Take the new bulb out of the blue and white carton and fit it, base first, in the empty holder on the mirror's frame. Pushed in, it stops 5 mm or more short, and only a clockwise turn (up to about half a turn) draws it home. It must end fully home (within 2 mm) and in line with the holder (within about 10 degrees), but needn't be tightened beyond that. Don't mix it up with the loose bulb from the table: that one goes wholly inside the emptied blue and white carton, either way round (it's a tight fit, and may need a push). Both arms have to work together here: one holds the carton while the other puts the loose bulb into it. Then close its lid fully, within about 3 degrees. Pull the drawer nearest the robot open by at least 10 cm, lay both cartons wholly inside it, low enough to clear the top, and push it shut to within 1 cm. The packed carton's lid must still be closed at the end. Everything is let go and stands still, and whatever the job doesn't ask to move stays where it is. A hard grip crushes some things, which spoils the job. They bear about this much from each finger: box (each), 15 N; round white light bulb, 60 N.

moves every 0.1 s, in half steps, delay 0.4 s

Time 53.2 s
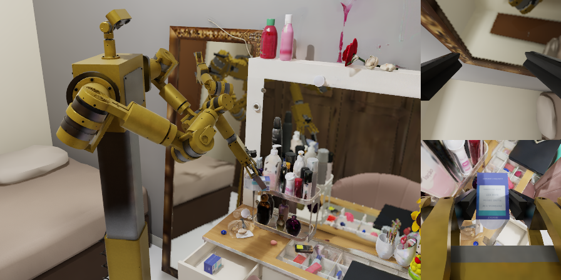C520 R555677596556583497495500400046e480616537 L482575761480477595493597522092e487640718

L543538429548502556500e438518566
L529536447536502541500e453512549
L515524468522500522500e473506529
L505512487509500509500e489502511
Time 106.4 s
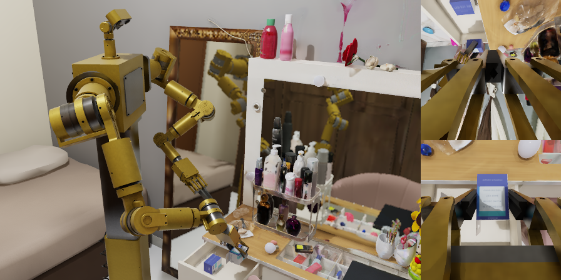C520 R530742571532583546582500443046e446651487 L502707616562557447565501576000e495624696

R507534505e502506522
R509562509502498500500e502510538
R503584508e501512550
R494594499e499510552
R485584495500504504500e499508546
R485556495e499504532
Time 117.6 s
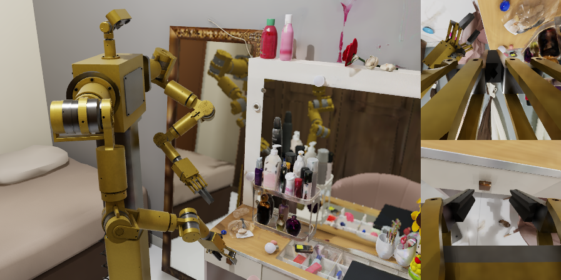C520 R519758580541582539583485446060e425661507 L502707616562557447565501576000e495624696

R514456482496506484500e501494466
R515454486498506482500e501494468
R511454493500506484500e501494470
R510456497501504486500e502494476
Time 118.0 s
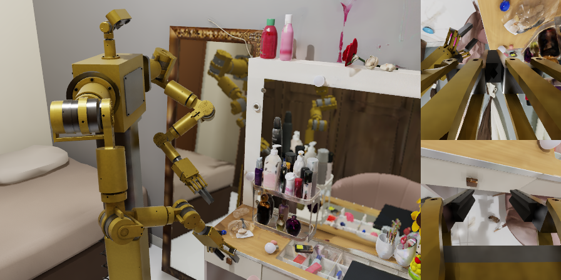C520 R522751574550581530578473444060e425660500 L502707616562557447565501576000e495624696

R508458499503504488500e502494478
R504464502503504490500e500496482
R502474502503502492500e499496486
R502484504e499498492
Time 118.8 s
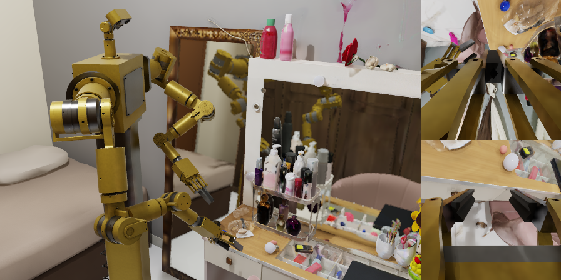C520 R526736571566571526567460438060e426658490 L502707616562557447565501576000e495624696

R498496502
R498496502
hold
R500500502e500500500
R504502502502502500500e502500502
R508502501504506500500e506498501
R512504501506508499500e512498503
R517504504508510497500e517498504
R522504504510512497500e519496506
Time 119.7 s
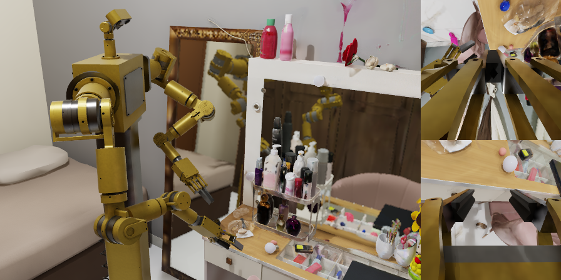C520 R527735572566570527567461437060e426658490 L502707616562557447565501576000e495624696

R525502508510510497500e523496508
R527502507512512497500e525494508
R529502509514512497500e527494509
R531500511514512495500e529494509
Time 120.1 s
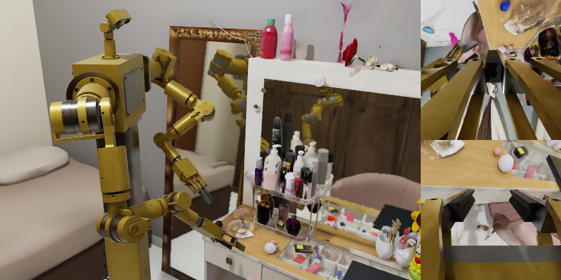C520 R530736572569568526562464430060e429657491 L502707616562557447565501576000e495624696

R533498509514512495500e531492509
R535494513516510494500e531492509
R537494512518510494500e531490509
R535494513518508494500e531490509
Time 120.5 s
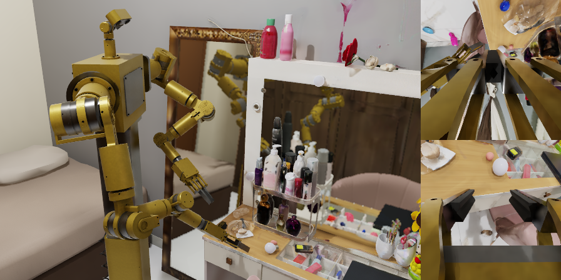C520 R535737573573564525554470421060e433656492 L502707616562557447565501576000e495624696

R533492513516506494500e531488507
R533492511514506497500e531488507
R531492513514504497500e531488507
R531490513516502494500e529488507
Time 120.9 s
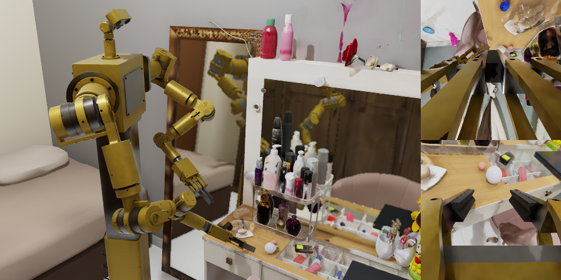C520 R542737575577558527545480413060e440654494 L502707616562557447565501576000e495624696

R527492511514502497500e525488506
R525492508512502497500e523490506
R523492508510500497500e520490504
R519494506508498497500e519490504
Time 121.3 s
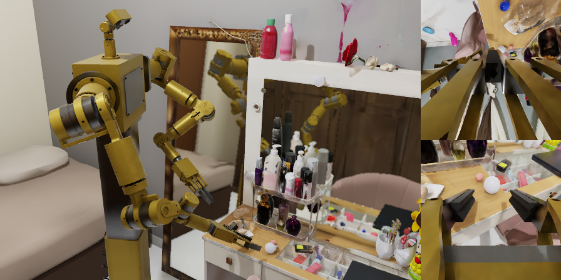C520 R548735578580552530541490409060e446652495 L502707616562557447565501576000e495624696

R515494505506500499500e514492503
R510496503504500500500e510494503
R508496503e506496503
Re502498502
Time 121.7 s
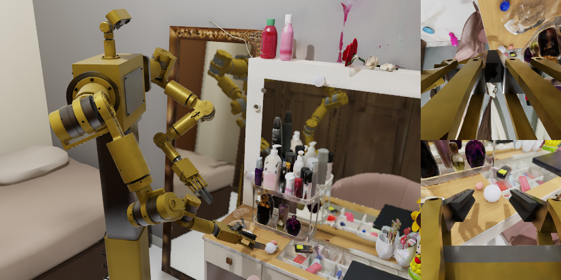C520 R553734579581548534540497408060e450650496 L502707616562557447565501576000e495624696

hold
hold
hold
hold
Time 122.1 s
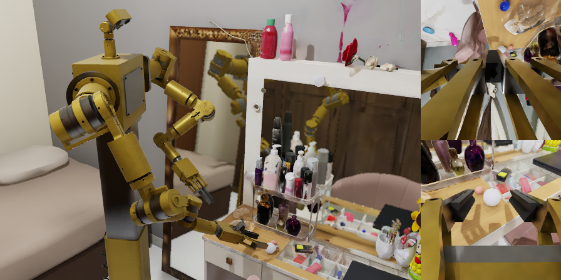C520 R555733580581547535540500408060e452649497 L502707616562557447565501576000e495624696

R502502500e500500504
R508508501e504500516
R516516502502504498500e507500531
R522524504e511498545
R523526512e513496553
R525524514e514492559
R524522516e512490563
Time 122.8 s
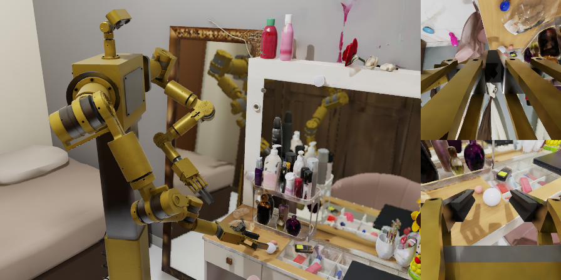C520 R556735580581547535539500408060e452649499 L502707616562557447565501576000e495624696

R520520518e513488565
R514516517e510488559
R510512517498496500500e509488549
R507508513e508490535
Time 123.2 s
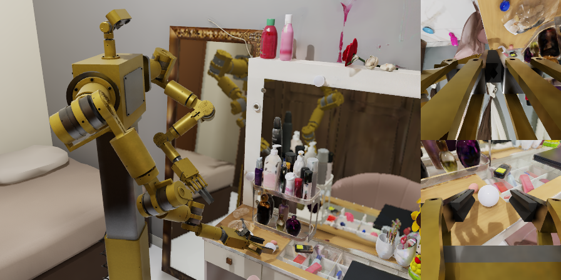C520 R561740580582546534538501407060e455648509 L502707616562557447565501576000e495624696

R505504508498496500500e506492520
R501502506e504496504
hold
hold
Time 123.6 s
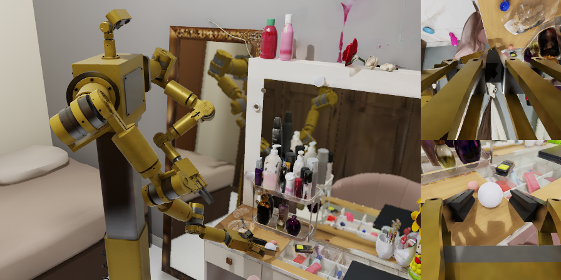C520 R564744583582546534539501408060e457646520 L502707616562557447565501576000e495624696

hold
hold
R500500500500500500486
R498500500500500500486
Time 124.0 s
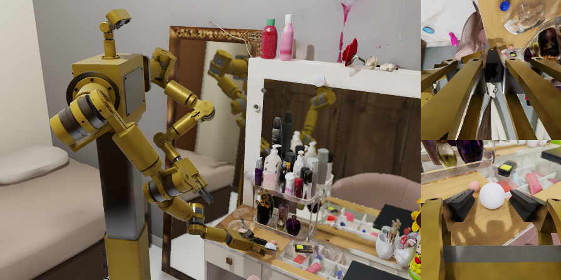C520 R565744584581546536540500408060e457645523 L502707616562557447565501576000e495624696

R500500500500500500491
hold
hold
hold
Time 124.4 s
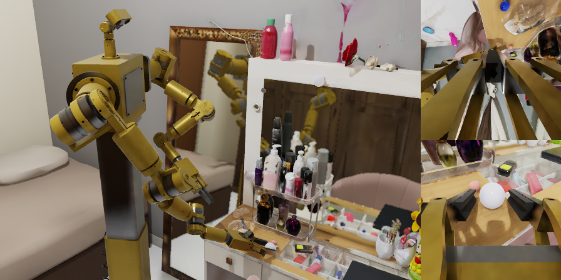C520 R565744584581546536540500408051e457645523 L502707616562557447565501576000e495624696

R498500500500500500488
R500500500500500500488
R500500498500500500492
R500500500500500500495
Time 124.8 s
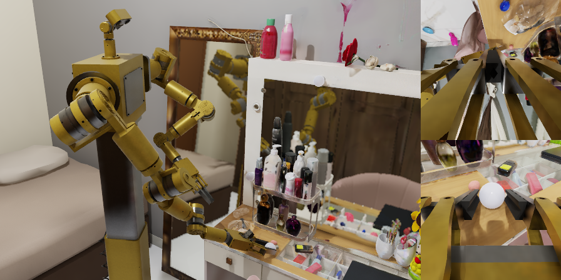C520 R565744583581546535540500408045e457645523 L502707616562557447565501576000e495624696

R500500500500500500495
R500500502500500500495
R500500500500500500505
hold
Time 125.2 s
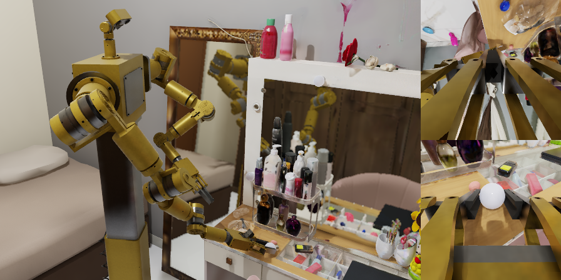C520 R565744584581546536540500408039e457645523 L502707616562557447565501576000e495624696

hold
hold
Re501500494
R498498498500502500500e501502486
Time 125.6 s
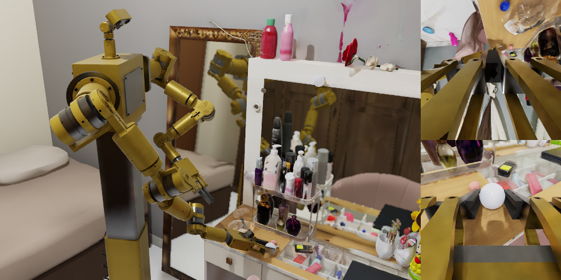C520 R565744584581546536540500408039e457645523 L502707616562557447565501576000e495624696

R497496494e500506476
R497492492502504500500e497508468
R497488488e496508462
R495486490500504500500e496510456
R497482486e493510452
R493476489e493508448
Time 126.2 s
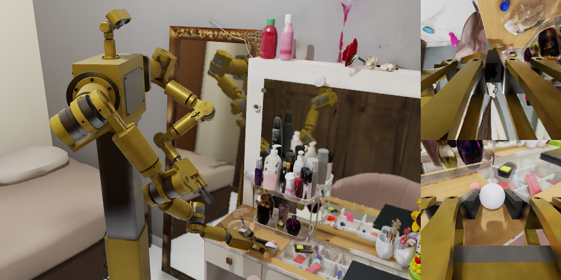C520 R565743583582546535539499408039e457646520 L502707616562557447565501576000e495624696

R493472489e493506446
R493470493e491506451
R491468495502500502500e489504455
R490468497500498502500e492502457
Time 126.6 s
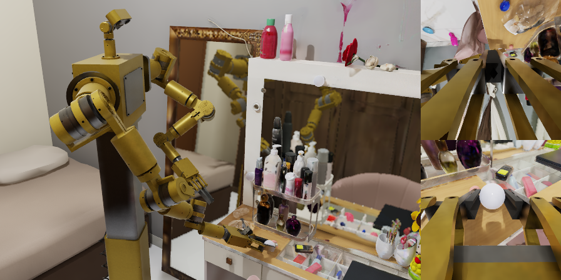C520 R563739582582546533538499407039e456648512 L502707616562557447565501576000e495624696

R493472495500496500500e492502463
R496476498e493500473
R498486496e496500484
R498494498e499500492
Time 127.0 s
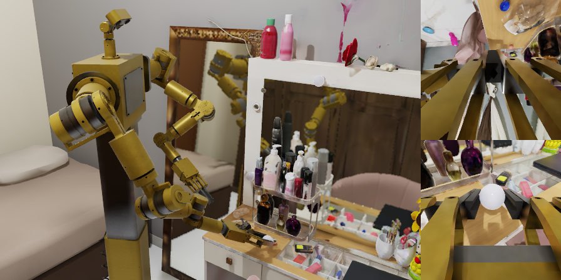C520 R561733582582547534538499408039e454649503 L502707616562557447565501576000e495624696

hold
hold
hold
hold
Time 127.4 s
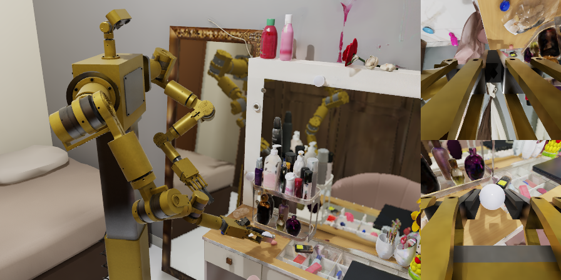C520 R560729582581546535540500408039e453649498 L502707616562557447565501576000e495624696

R514470515497496494500e514492495
R537396549494484480500e541472488
R555304589488472465500e572444477
R549244606481464452500e593418469
R515226607477458446500e599398464
R477250589473458448500e590388459
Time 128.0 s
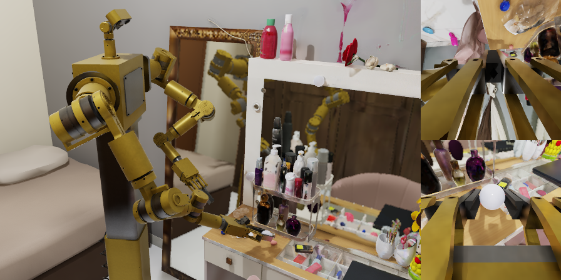C520 R561724584582544537542497409039e456646497 L502707616562557447565501576000e495624696

R454300561470464457500e573388463
R449358533472474465500e553406469
R465416514484484478500e530438481
R486466503493494491500e511474491
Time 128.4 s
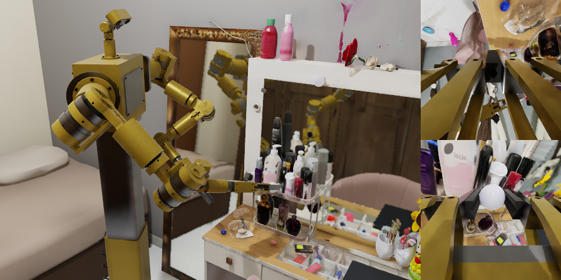C520 R565676605581524554559467426040e472631491 L502707616562557447565501576000e495624696

R500490500
hold
hold
hold
